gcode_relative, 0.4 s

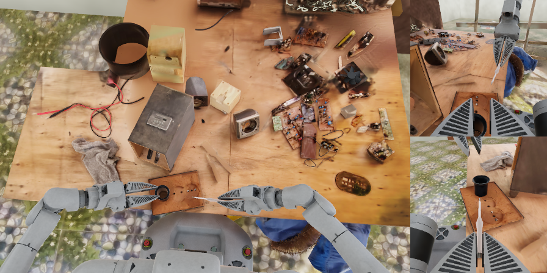R 288 -83 104, 3 77 -64, 100 -6 -3, 9. L 286 164 161, 25 -84 -49, -95 -30 1, 25. Camera 31 -29 1407, 36 2 -93, 8 -100 1

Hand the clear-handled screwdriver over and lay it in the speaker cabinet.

T1 G91 G1 X-2.0 Y45.9 Z10.1 A0.1 B0.0 C7.8 S0.0
T2 G91 G1 X-8.1 Y-39.4 Z-16.2 A0.5 B0.1 C-6.8 S25.1
